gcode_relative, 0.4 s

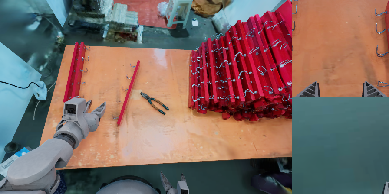R 439 -229 -208, 51 1 -86, 2 -100 1, 119. L 725 210 105, 71 2 -71, 3 -100 0, 56. Base. Camera 555 14 645, 40 -3 -92, 11 -99 8

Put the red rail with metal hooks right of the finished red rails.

T1 G91 G1 X0.0 Y0.0 Z0.0 A0.0 B0.0 C0.0 S119.0
T2 G91 G1 X0.0 Y0.0 Z0.0 A0.0 B0.0 C0.0 S56.3
M100 (base) 17.1 0.7 -2.2
